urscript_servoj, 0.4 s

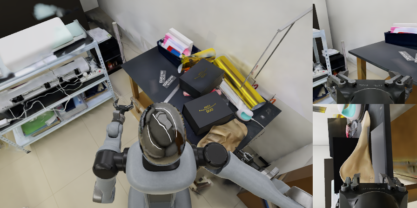R joints -153 34 55 78 114 -28 -68, 142 -517 40, 84 44 -31, -28 -14 -95, 48. L joints 85 -77 -34 -116 -12 25 4, 543 226 105, 95 -13 -27, -14 -99 -2, 102. Camera -198 20 1214, 53 -2 -85, -4 -100 -1
servoj([-2.6753, 0.5875, 0.9520, 1.3690, 1.9977, -0.4830, -1.1930]) # right
rq_move(135) # right
servoj([1.4786, -1.3387, -0.5864, -2.0203, -0.2030, 0.4420, 0.0632]) # left
rq_move(0) # left

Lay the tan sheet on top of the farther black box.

servoj([-2.6466, 0.5612, 0.9218, 1.3978, 2.0409, -0.4568, -1.1448]) # right
rq_move(144) # right
